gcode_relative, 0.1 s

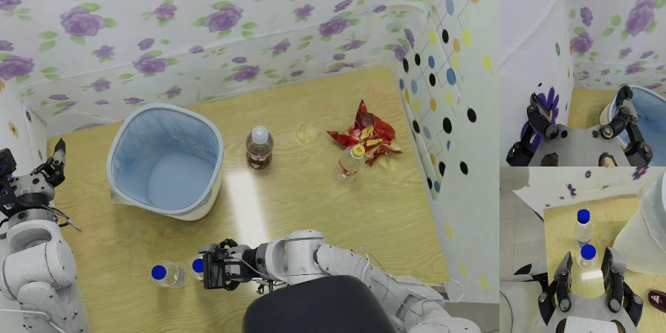R 271 121 251, 19 85 -49, 98 -21 2, 59. L 549 375 460, 96 7 -28, 8 -100 1, 120. Camera 197 38 1279, 25 -7 -97, -26 -96 0

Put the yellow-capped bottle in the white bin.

T1 G91 G1 X6.8 Y-19.4 Z11.2 A0.2 B0.2 C-2.2 S58.8
